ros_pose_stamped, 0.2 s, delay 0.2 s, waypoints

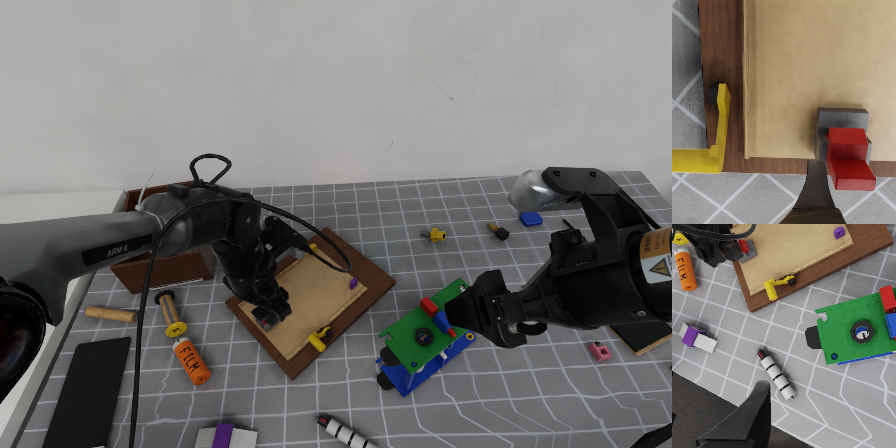R 186 -106 281, 31 46 -83, 35 -87 -34, 100. L 300 168 75, -1 -2 -100, -71 -70 2, 44. Camera 11 38 597, 66 2 -75, 0 -100 -3
right_pose: {position: {x: 0.1857, y: -0.1058, z: 0.2805}, orientation: {x: -0.947, y: -0.142, z: -0.196, w: 0.211}}
right_gripper: {position: 0.0996}
left_pose: {position: {x: 0.3004, y: 0.1677, z: 0.0751}, orientation: {x: 0.922, y: -0.387, z: -0.001, w: 0.009}}
left_gripper: {position: 0.0442}

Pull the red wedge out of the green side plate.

right_pose: {position: {x: 0.1859, y: -0.1055, z: 0.2802}, orientation: {x: -0.946, y: -0.141, z: -0.201, w: 0.212}}
left_pose: {position: {x: 0.3002, y: 0.1735, z: 0.0724}, orientation: {x: 0.921, y: -0.390, z: -0.003, w: 0.004}}
left_gripper: {position: 0.0441}
